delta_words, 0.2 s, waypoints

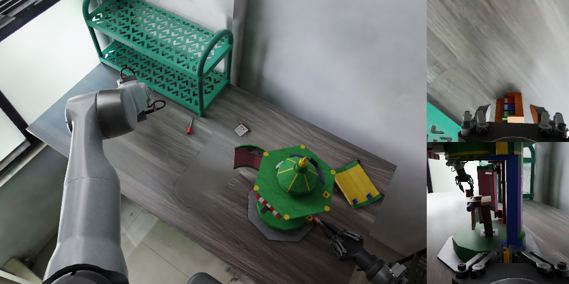R 323 1010 324, -62 21 76, 78 0 63, 12. L -295 1034 764, -19 87 45, -92 1 -40, 63. Camera 1073, 0 86 52, 100 0 0

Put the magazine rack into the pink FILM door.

R right 0 tipaway 0 open 1 L left 1 down 7 away 8 tipaway 0 open 1
